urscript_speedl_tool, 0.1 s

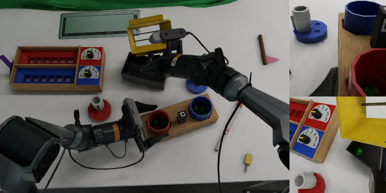R -3 696 397, -52 71 47, 85 39 36, 17. L 12 787 256, 89 34 31, 33 0 -94, 85. Camera 858, -3 92 39, 100 4 0

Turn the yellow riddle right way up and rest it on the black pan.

speedl(in_tool([-0.048, -0.031, 0.054, 0.19, -0.48, 1.11]), a=5) # right
rq_move(247) # right
speedl(in_tool([0.000, 0.000, 0.000, 0.00, 0.00, 0.00]), a=5) # left
rq_move(35) # left
